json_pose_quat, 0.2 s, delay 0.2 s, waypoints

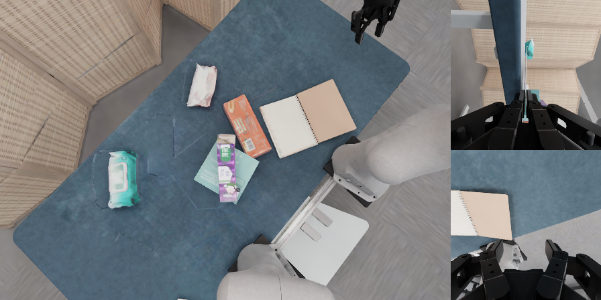R 270 -499 233, -46 20 -86, -40 -92 0, 59. L -40 586 8, 90 -44 0, 0 0 100, 3. Camera 232 166 956, 13 -13 -98, -71 -70 -1
{"right": {"position": [0.270, -0.499, 0.233], "rotation": [0.053, -0.945, 0.196, 0.256], "gripper": 0.059}, "left": {"position": [-0.040, 0.586, 0.008], "rotation": [0.600, 0.601, 0.372, 0.375], "gripper": 0.003}}

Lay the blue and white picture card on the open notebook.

{"right": {"position": [0.270, -0.500, 0.234], "rotation": [0.053, -0.945, 0.194, 0.257]}, "left": {"position": [-0.040, 0.586, 0.098], "rotation": [0.599, 0.602, 0.373, 0.374], "gripper": 0.000}}
